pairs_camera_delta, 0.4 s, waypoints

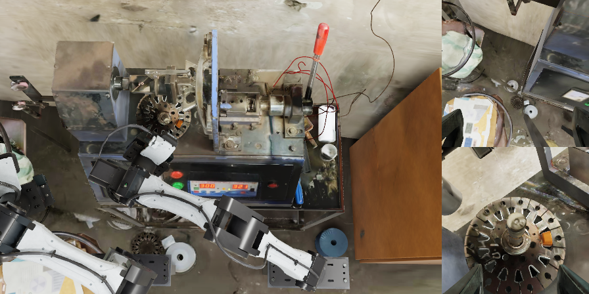R -159 -26 1261, 25 -70 66, 80 54 27, 57. L -421 85 1069, -17 -32 93, 95 -32 6, 84. Camera 1342, 0 -24 -97

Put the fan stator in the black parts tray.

R: position x=+14 y=-40 z=+48 rotation rx=-0.8 ry=-1.0 rz=-3.0 grip=-1 | L: position x=+0 y=+0 z=+0 grip=+1
